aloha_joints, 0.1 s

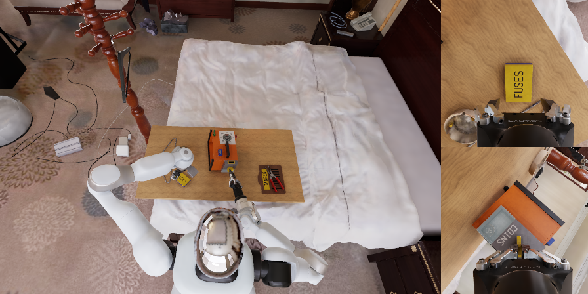R joints -53 50 -20 120 -101 -25 -26, 505 -34 225, 93 35 -7, -16 57 80, 7. L joints -56 -45 99 -105 -5 21 70, 475 262 182, 15 22 -96, -83 56 0, 77. Camera -92 1 1411, 54 3 -84, 8 -100 2
[-0.984, -0.789, 1.720, -1.831, -0.089, 0.370, 1.229, 0.76, -0.926, 0.871, -0.347, 2.095, -1.763, -0.436, -0.454, 0.07]

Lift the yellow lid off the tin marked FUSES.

[-0.984, -0.789, 1.720, -1.831, -0.089, 0.370, 1.229, 0.77, -1.011, 0.920, -0.278, 2.039, -1.484, -0.515, -0.166, 0.00]
